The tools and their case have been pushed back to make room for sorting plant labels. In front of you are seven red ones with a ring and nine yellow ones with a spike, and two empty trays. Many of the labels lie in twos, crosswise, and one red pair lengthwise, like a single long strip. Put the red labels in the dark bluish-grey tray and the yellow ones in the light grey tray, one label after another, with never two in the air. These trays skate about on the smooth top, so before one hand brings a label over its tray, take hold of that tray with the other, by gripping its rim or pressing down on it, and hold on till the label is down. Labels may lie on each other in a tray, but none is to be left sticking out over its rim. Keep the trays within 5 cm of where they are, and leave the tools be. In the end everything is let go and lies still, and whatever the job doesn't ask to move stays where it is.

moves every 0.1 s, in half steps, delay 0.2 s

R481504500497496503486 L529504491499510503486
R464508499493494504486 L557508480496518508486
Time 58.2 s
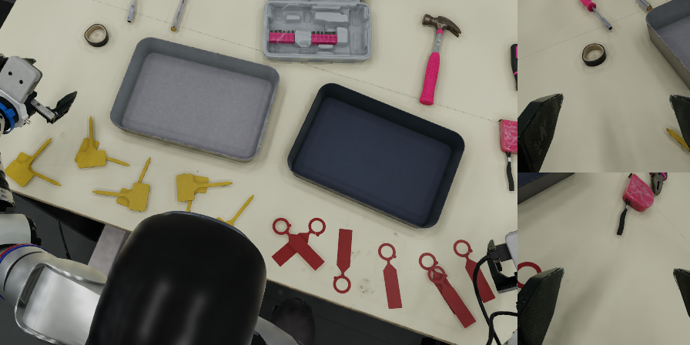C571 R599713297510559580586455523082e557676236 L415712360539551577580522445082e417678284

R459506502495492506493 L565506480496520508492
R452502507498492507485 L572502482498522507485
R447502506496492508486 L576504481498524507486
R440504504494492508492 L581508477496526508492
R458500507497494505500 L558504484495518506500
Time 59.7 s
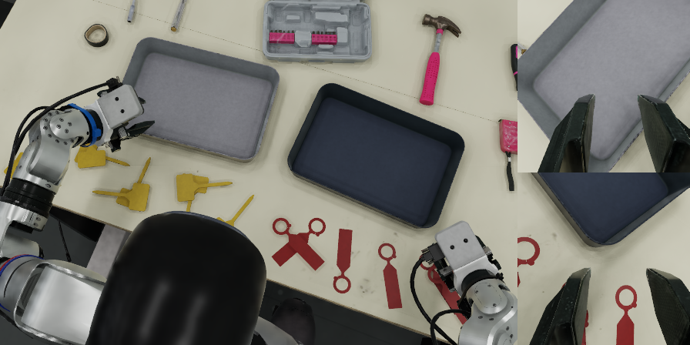C571 R572718295491571570585469543041e553676225 L454716346559564549544525414033e418682280

R439508498492490509500 L580504473497526509500
R456506499494494508500 L557504480496518508500
R456506499494494508500 L557504480496518508500
R449508497492494509500 L564504478496520508500
R437506499492490509500 L578504474496526508500
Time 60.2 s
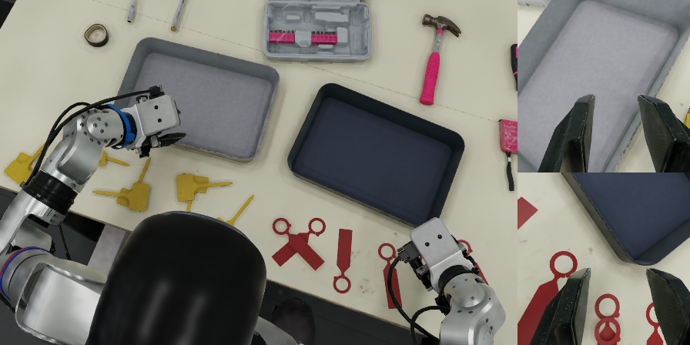C571 R562719295483574565583475550041e553676224 L469717341563569536527524407033e422683284

R454506500495494506500 L555504481496518508500
R454506500495494506500 L555504481496518508500
R449506499494492506500 L566504477496520508500
R439508500492490509500 L580502473496526508500
R456506499494494506500 L553504482496518508500
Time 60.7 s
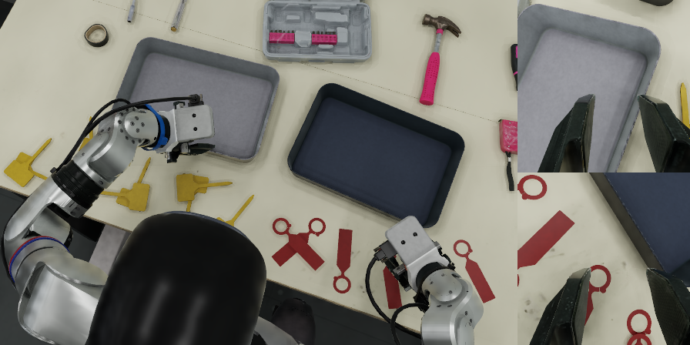C571 R552720294477577560581481556041e552677225 L482718336564573523511522403033e427683290

R453508498494494506500 L551506482497518509500
R449510497494492506500 L562506479497520509500
R439512498492490509500 L578504474497524509500
R455510497494492506500 L553506482496516508500
R455512497494494506500 L552506484496518508500
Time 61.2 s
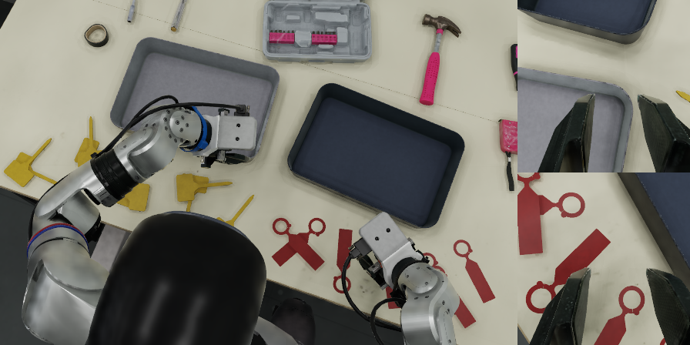C571 R542722294470579554578488561041e552678227 L497718331563577510492519402033e437683296

R449514497494492506500 L563504480496520508500
R443514499492490507500 L575500479497524509500
R457510497493492504500 L553502483498518507500
R463510497495494504500 L544504486500516506500
R465510496497494503500 L542502487499514504500
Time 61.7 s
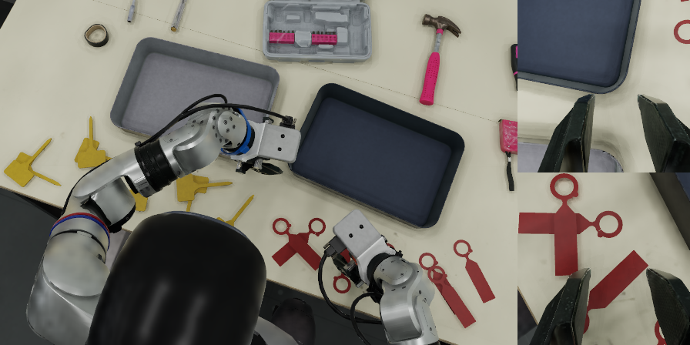C571 R532724294463580547575495566041e552681230 L511720326559581497476514404033e448681301

R466510500497494503500 L545498488499514504500
R470508499497496503500 L536498493499512504500
R475506499499496503500 L529498493501510502500
R479504500 L527496494501510502500
R482502502501496502500 L525494494503508501500
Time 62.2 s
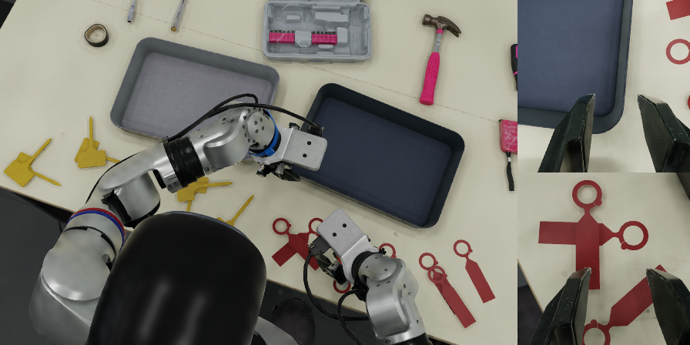C571 R526727293460581543573500569041e551682233 L518721323555583490467510406033e457678302

R482502502 L525494494503508501500
R482502502499496503500 L524494495502508499500
R482502502 L524492495502508499500
R486500502 L520492496502506499500
R489502499 L514492498
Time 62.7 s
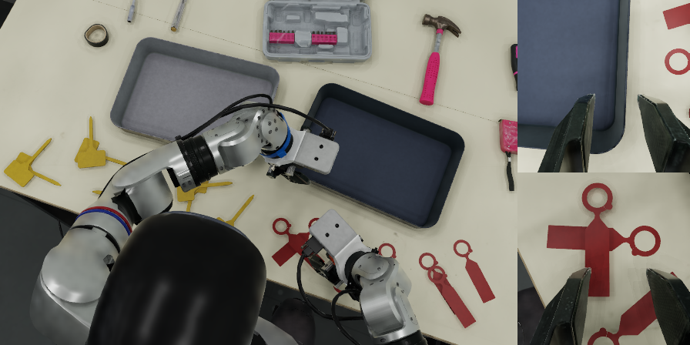C571 R523727293459581541572501570041e550683234 L522721322553584487463509407033e461677302

R490498503 L512492498
R492498502 L512490498
R492498502 L512490498
R492498502 L511490496
R494498502 L508494498
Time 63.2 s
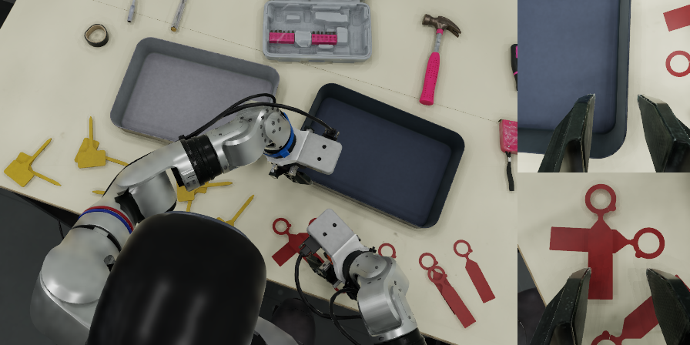C571 R523728293458582540571502570041e550684234 L523721322552584487462509408033e462677302

R496498501 L504496499
L503496501
hold
hold
hold
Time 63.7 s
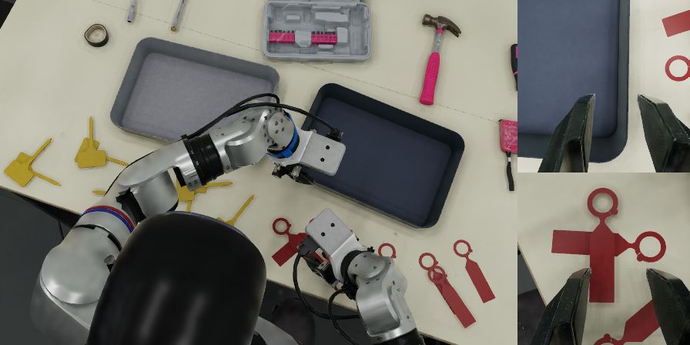C571 R522728293458581541571501570041e550684234 L524720322553584487461510408033e463676303

hold
R496510493
R493518483
R492518481
R496512487
R498518492 L497514490500502500500
R498530494 L494528481500504500500
